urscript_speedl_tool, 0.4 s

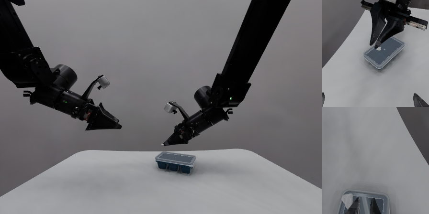R 21 128 465, -79 56 24, 29 0 96, 12. L -128 56 414, 84 44 32, 34 5 -94, 88. Camera 202, 0 3 100, 100 1 0

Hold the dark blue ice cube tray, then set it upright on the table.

speedl(in_tool([-0.041, -0.014, -0.019, -0.09, -0.02, 0.08]), a=5) # right
rq_move(8) # right
speedl(in_tool([0.000, 0.000, 0.000, 0.00, 0.00, -0.01]), a=5) # left
rq_move(0) # left
